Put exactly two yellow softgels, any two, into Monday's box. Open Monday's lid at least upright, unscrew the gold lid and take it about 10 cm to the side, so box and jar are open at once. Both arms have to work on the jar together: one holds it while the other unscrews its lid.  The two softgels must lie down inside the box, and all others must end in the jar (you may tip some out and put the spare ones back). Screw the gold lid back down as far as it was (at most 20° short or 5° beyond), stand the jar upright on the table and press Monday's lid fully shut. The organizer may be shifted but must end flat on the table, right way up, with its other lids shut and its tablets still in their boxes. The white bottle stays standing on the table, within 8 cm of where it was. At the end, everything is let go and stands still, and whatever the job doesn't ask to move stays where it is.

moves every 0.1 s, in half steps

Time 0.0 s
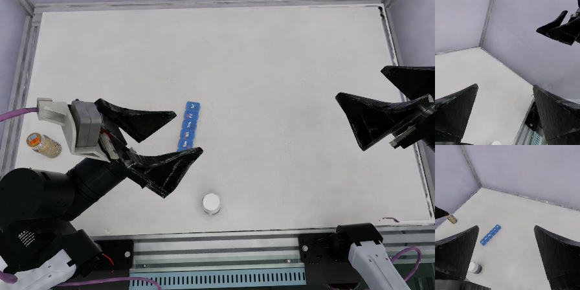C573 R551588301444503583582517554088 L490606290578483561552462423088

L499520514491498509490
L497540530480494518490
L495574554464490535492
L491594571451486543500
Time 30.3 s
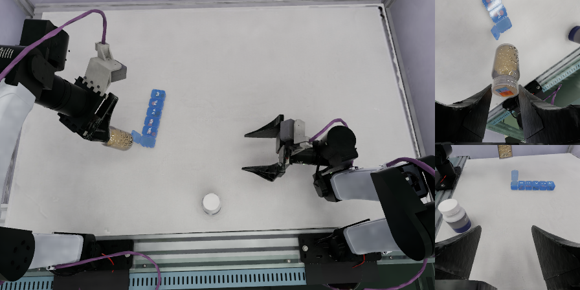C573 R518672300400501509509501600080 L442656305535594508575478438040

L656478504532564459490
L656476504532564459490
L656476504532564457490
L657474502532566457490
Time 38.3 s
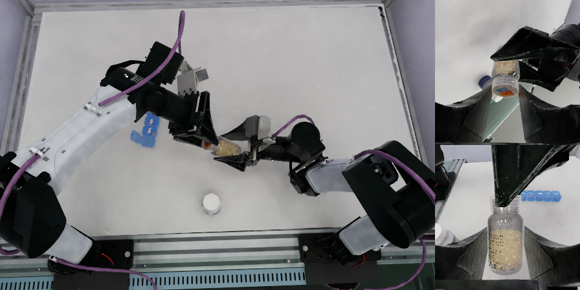C573 R501673302400501509509501600048 L499666303570571492570430488040

hold
L494496497
L490492499
L488490499
L484486498
R500496500 L482482500
R498496502 L480480502
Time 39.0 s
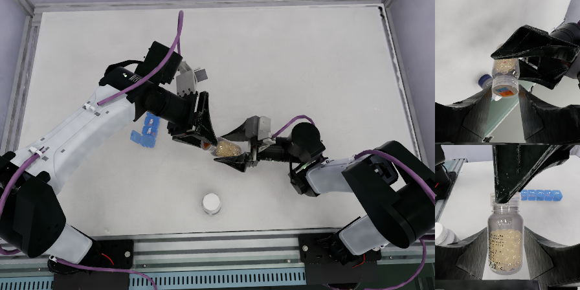C573 R501673301400501508508501600048 L498666303570571491570429489040

R498496502 L478478502
R500494502 L476474504
R500494504 L474472503506500505490
R500494504 L477472506505498507490
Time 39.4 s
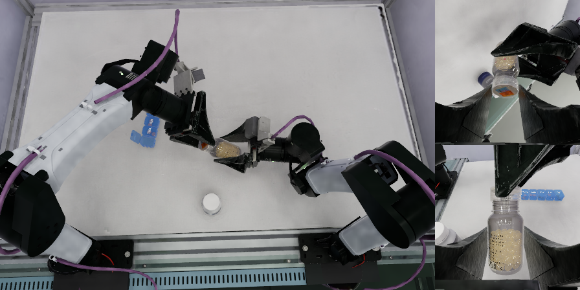C573 R501673301400502508508502600048 L497665303571570489569428490040

R500494502 L481476506507498507490
R500494504 L483478506507498507490
R500494504 L485478507510500505490
R500494504 L485478507510500505490
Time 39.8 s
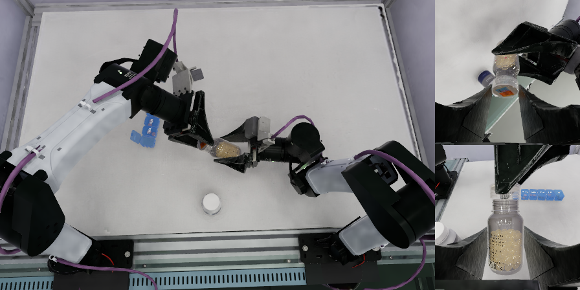C573 R501673301400502508508502600048 L496664303571570489569428491040

R500494504 L485478507510500505490
R500494502 L487480507510498505490
R500494502 L491484511510498503490
R500494502 L495490510508498503490
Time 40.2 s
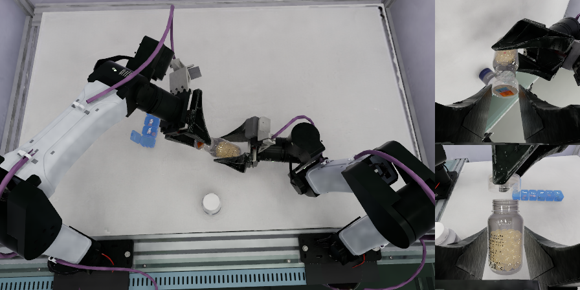C573 R501673301400501508508501600048 L495662303570571491570430489040

R500496502 L499498508
L500504504
L502504502
L502504500
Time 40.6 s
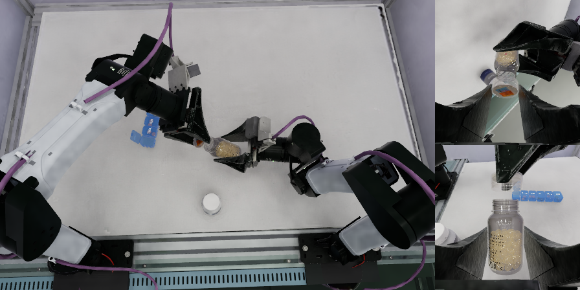C573 R501673301400501508508501600048 L494661303569572492571431488040

hold
hold
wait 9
L482494498498498502490
L462486496497494506490
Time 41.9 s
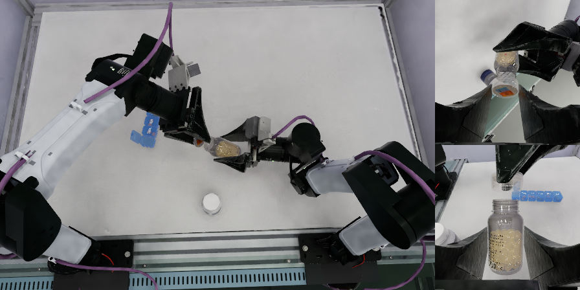C573 R501673301400501508508501600048 L494661304569572493571431488040

L435508483492482521490
L414532471490472535490
R495506508495508491490 L402558454487462549490
R490512515492514481490 L391580443482454558490
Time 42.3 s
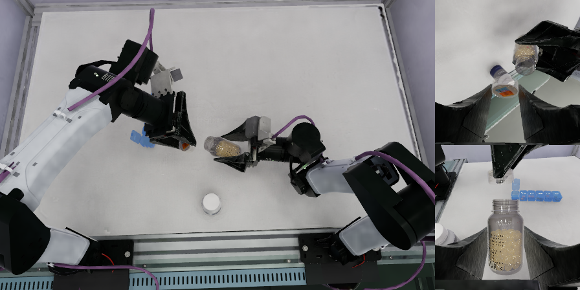C573 R501672302401502510510501599048 L484665301560580498580440499040

R485522525487522471490 L387590446479450564490
R481534530484528462490 L382594450479446566490
R481556530477532453490 L380592452481446566490
R485572531471534449490 L378592450481444568490
